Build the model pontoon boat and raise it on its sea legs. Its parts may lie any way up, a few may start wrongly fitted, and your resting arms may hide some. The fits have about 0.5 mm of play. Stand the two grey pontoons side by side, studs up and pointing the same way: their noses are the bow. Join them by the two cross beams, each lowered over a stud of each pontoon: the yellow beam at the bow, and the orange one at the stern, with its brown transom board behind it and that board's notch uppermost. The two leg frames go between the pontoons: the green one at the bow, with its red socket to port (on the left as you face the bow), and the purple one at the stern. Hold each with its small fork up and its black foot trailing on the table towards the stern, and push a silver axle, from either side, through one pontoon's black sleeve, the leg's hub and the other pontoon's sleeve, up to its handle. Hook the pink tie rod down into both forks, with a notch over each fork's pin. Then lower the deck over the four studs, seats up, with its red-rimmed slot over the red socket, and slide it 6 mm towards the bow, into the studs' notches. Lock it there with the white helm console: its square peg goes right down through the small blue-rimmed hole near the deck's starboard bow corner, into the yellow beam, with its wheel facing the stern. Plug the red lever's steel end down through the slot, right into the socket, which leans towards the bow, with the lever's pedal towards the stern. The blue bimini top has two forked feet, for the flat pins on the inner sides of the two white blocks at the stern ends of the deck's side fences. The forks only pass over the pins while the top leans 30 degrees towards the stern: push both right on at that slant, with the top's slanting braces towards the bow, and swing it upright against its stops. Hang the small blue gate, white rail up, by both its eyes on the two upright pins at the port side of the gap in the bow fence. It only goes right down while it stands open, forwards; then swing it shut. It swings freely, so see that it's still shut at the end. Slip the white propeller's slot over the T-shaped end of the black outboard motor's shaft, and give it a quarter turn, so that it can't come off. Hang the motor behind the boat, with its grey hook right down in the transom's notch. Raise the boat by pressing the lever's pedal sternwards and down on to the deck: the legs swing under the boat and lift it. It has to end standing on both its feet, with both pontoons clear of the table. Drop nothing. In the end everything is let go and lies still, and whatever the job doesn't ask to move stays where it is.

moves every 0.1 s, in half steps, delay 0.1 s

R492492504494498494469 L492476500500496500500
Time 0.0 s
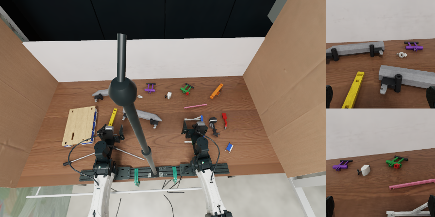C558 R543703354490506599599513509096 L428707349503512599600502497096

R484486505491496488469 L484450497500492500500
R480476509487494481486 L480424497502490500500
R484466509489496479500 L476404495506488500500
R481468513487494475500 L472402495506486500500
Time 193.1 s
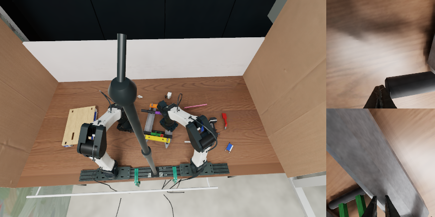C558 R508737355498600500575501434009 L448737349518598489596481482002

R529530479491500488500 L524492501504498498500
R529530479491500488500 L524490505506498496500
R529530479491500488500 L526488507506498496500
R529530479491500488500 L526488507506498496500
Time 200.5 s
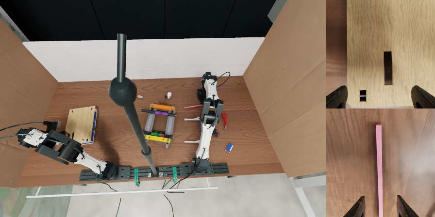C558 R569735409500600503517503401032 L346726339506587549599489507066

L475516489498494502500
L475514489496492502500
L473514489496492504500
L473516489496492504500
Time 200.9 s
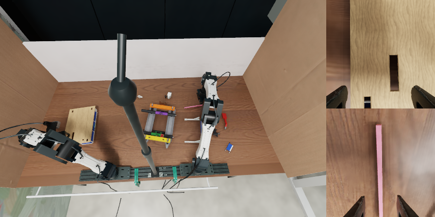C558 R569735409500600503517503401032 L344729340506586550599489507066

L479514485496492502500
L483510483496492500500
L485506483494492502500
L483506483494492502500
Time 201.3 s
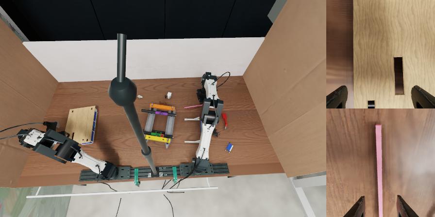C558 R569735409500600502517503401032 L343730341506586551599489507066

L483506483494492502500
L483506483494492502500
L485506481494492502500
L485506481494492502500
L487506483494494502500
L489506485494494502500
L489506485494494502500
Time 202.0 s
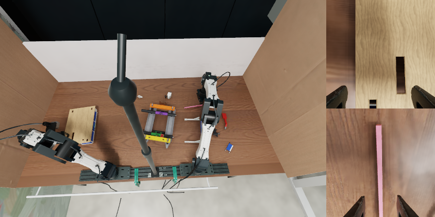C558 R569735409500600503517503401032 L343730340505586551599490508066

L489506485494494502500
L489506485494494502500
L489506485494494502500
L491506488494494502500
L492504490
L496502494
L498502496
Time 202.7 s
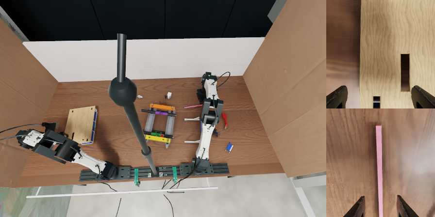C558 R569735409500600503517503401032 L342730339503587550599490510066

L498502496
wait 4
R492528500498498500500
R484552497496496500500
R479570489490496502500
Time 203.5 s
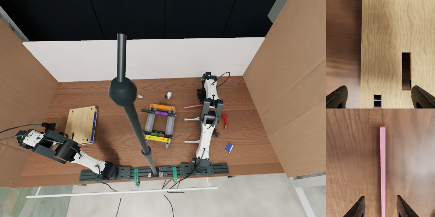C558 R570736411500600505517505402032 L341730339503587549599491510066

R479560479486496501500
R481554481490496502500
R483544487496496502500
R481542485494496502500
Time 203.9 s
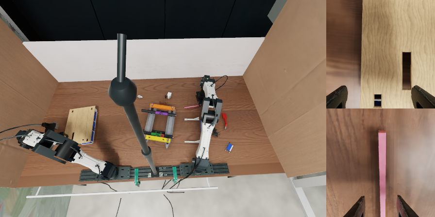C558 R569744410500600503517503401032 L341731339503587549599491511066

R481538483494496502500
R481536485494496502500
R481530485492496502500
R488514489496498500500
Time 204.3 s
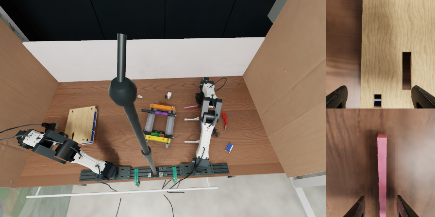C558 R569748410500600503517503401032 L341731339503587549599491511066

R494500496500500500500
R494496496500500500468
R492496494498498500468
R492496494498498500491
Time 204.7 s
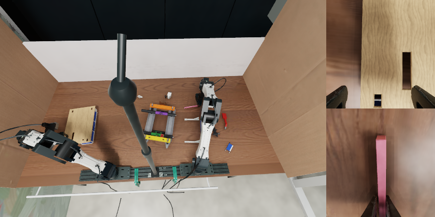C558 R570749410500600503517503401007 L341731339503587549599491511066

R492496496
R490496496
R490496496
R492496496
R492496496
R490496496
R490496496
R490496496
R490496496
R492496496
R492496496
R490496496
R490496496
R490496496
R492496496
R492496496
R492496496
R490496496
R490496496
R490496496
R490496496
R492496496
R492496496
R490496496
R490496496
R490496496
R492496496
R492496496
R488470495500496500496
R484444497502494500496
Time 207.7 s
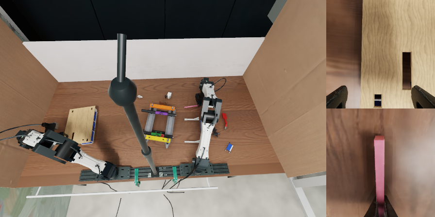C558 R570749410500600502517502401005 L341731339503587549599491511066

R482420501506492498496
R482402509510490498496
R462372498512480497496
R442346489514472497496
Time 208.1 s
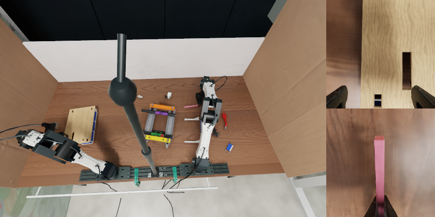C558 R569744408500600498518498402005 L341731339503587549599491511066

R425332480514464499496
R442372491516472499496
R443384483514472499496
R438404467504470500496
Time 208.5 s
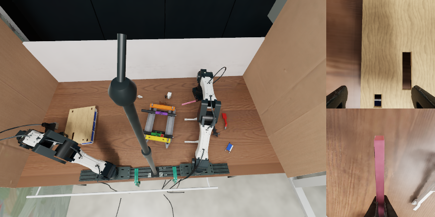C558 R560725405501600501532501405005 L341731339503587549599491511066

R426404460504464500496
R416416466510460500496
R412430462512458501496
R420448458508462500496
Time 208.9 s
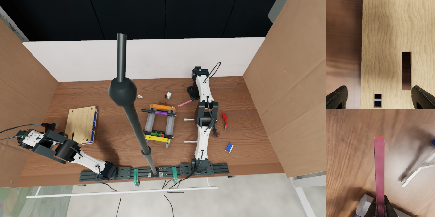C558 R548714400501600500549500413006 L341731339503587549599491511066

R422468450504460500496
R422478450502460500496
R426480450502462500496
R422476450504460500496
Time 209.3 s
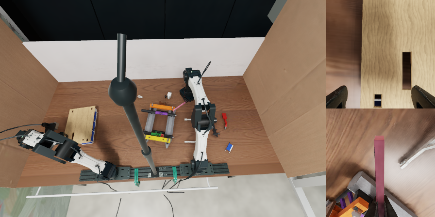C558 R537713394501600500563499422006 L341731339503587549599491511066

R422476448506460502496
R428476450504462502496
R426478448504462502496
R424480448504460502496
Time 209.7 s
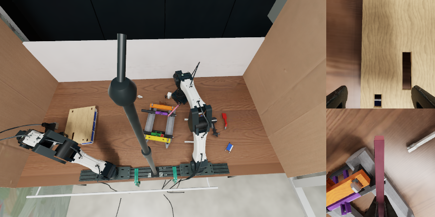C558 R526713388501600500577499436006 L341731339503587549599491511066

R428482448504462502496
R426488448504462502496
R426494448504462502496
R430496449502462502496
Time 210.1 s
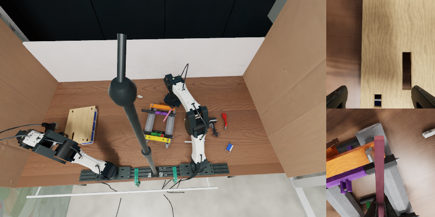C558 R513714382501600500588499452006 L341731339503587549599491511066

R430496447502462502496
R436496451504464502496
R442494453504468502496
R456490460502474502496
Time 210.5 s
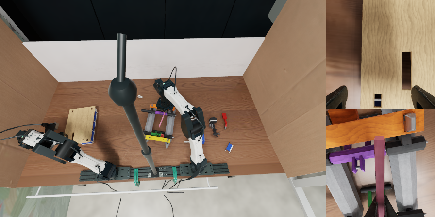C558 R502716376501600500595499469006 L341731339503587549599491511066

R470496466504480502496
R479504471504486502496
R485508471502488502496
R489500473502490502496
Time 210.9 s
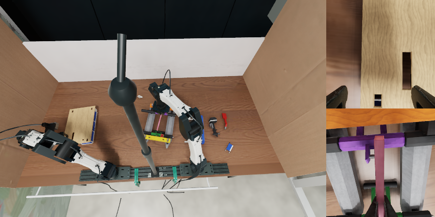C558 R497719374501600500597499477006 L341731339503587549599491511066

R489496475502490502496
R489494475502490502496
R487496475502490502496
R489498475502492502496
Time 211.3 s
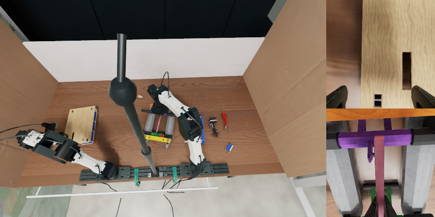C558 R495722373501600500598499480006 L341731339503587549599491511066

R491496478502492502496
R493490478502494502496
R495486482502494502496
R497486482502494502496
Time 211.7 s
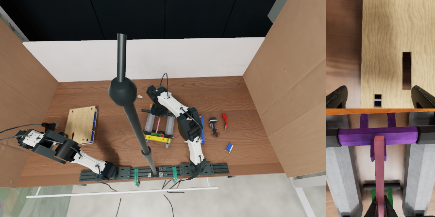C558 R495723372501600500598499481006 L341731339503587549599491511066

R497486482504494502496
R497486482502496502496
R497484482502496502496
R495482482502496504496
R497482482502496504496
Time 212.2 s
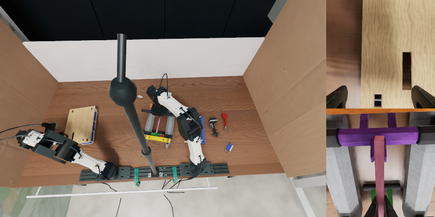C558 R495724372501600500598499482006 L341731339503587549599491511066

R495482482502496504496
R495482482502496502496
R497482482502496504496
R497482482502496504496
R495482482502496504496
R497482482502496502496
R497482482502496502496
R495482482502496504496
R495482482502496504496
R497482482502496502496
R495482482502496504496
R495482482502496504496
R495482482502496504496
R497482482502496502496
R497482482502496502496
R497484486
R499486486
R499488486
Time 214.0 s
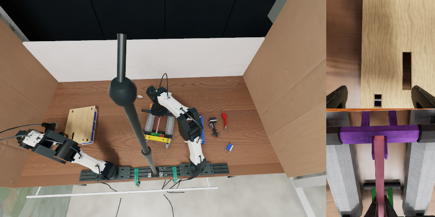C558 R494723371501600500598499482006 L341731339503587549599491511066

R497500480502496502496
R497510472502494502496
R497508474502494502496
R497504474
R497500478504496502496
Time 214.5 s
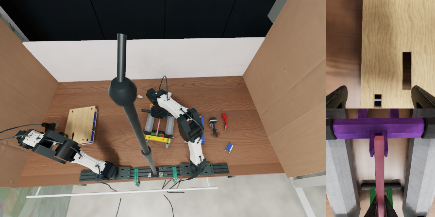C558 R494726369501600500599499483006 L341731339503587549599491511066

R497502478504496502496
R499500480
R500498490
R500496498
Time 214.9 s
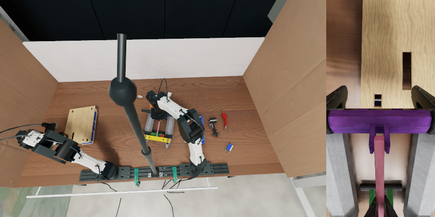C558 R494728368501600501599500485006 L341731339503587549599491511066

R500498502500500500496
hold
hold
hold
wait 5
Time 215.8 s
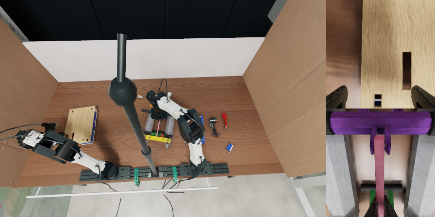C558 R494728368500600502599500485006 L341731339503587549599491511066

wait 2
R500508496496500500496
R500512492
R501518488492500500496
R503522484490500500496
R503526480488500499496
R503524480490500500496
R501518482494500504496
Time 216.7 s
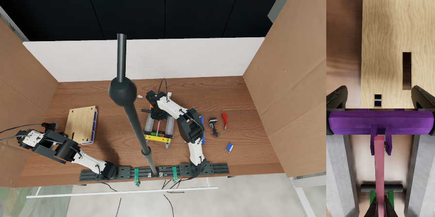C558 R494729368500600501599500485006 L341731339503587549599491511066

R501514484498500508496
R501510484498500508496
R501502484498500506496
R501498484
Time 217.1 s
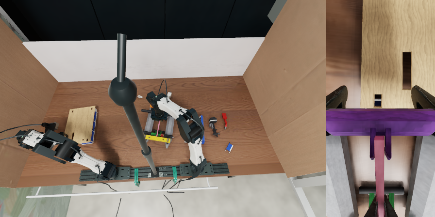C558 R494731368500600501599500485006 L341731339503587549599491511066

R501498484
R501498484496500506496
R503498484496500504496
R501498484
R501498484
R501498484
R501498486496500506496
R501498486496500506496
R501498484
R501498484
R501498484
R501498486
R501498486
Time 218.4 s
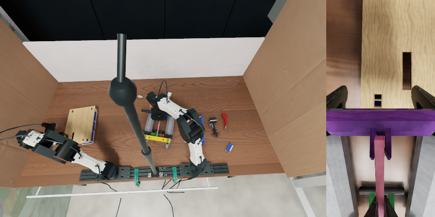C558 R494731367499600502599501485006 L341731339503587549599491511066

R501498488
R501498488
R501498488
R500498490
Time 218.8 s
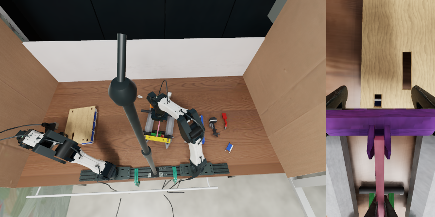C558 R494731367499600501599501484006 L341731339503587549599491511066

R500498490
R500498490
R498498490
R500498490
R500498490
R498496498500500502496 L508526508496500496500
R496494506 L515552515492500494500
R496494506502500502518 L515560517492500494500
R496494508502500502518 L517556517492500492500
R498470504502500502513 L511540515494500496500
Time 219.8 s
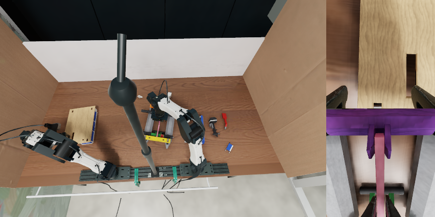C558 R494731367498600501599502484016 L342736340503588548599490511066

R502448502 L507530512
R500436506506498504500 L510526510
R495434512510498506500 L506514508
R495440512510498506500 L504506504498502498500
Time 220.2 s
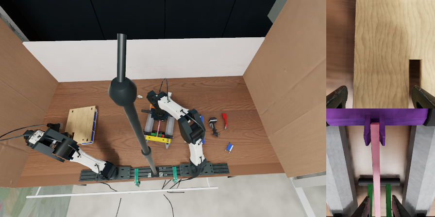C558 R495726365499600498599500485022 L342739341503588548599490511066

R495448512508500504500 L498498504500502500500
R498456510506500504500 L498494506
R497462512508500504500 L496494506502502502500
R495476512506500504500 L494492506
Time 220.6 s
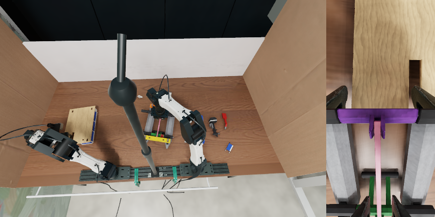C558 R495720366499600499599501485022 L342740342504588548599490511066

R497486512 L496494506
R498494510504502502500 L498494506
R498500508 L498492506
R500500508 L498494506
R500500508 L498494506
R500498508 L498494508
R500498508 L498494508
R500498508 L498492506
R500498508 L498494506
R500498508 L498494506
R500498508 L498494506
R500498506 L498494506
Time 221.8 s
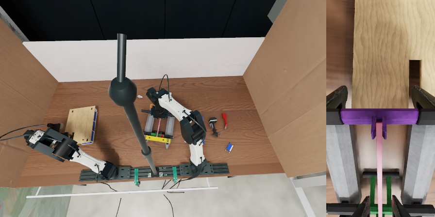C558 R494720366498600500599502485022 L342740342504588548599490511066

R500498506 L498494506
R500498504 L498494506
R500498504 L498494506
R500500504 L496494504
R500498504 L496494504
L496494504
L496494504
L496494504
L496494504
L496494504
L498496502
hold
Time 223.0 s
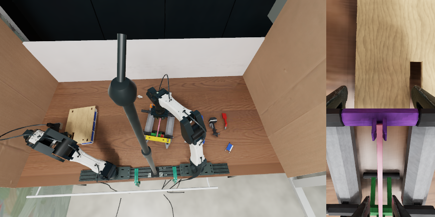C558 R494720366498600500599502485022 L341739342503588548599491511066

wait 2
L510496502
L518494505500500498500
L516508505498500496500
L516522505496500494500
L514524505496500494500
L514528505496500494500
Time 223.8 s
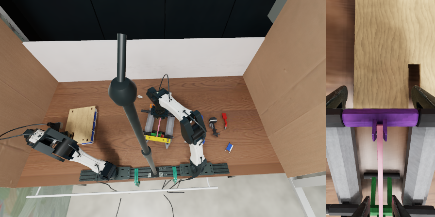C558 R494720366498600500599502485022 L342739343503588548599491510066

L514532505496498494500
L512534507496498496500
L516538507496498494500
L520542505494498492500
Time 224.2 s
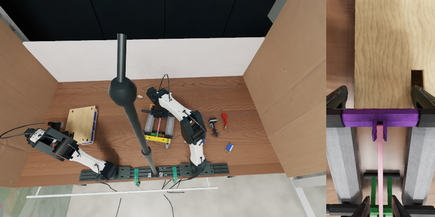C558 R494720366498600501599502484022 L341740345503587549599492509066

L520538501494496490500
L512522497496496494500
L504508494498496498500
L504508494
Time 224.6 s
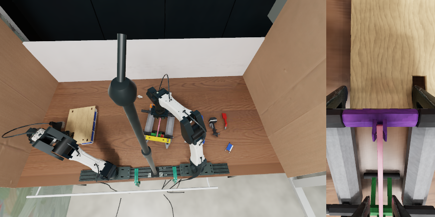C558 R494720367498600501599502484022 L342742346504587549599491509066

L504508494
L504508494
L504508494
L506508494
L506508494
L504504496
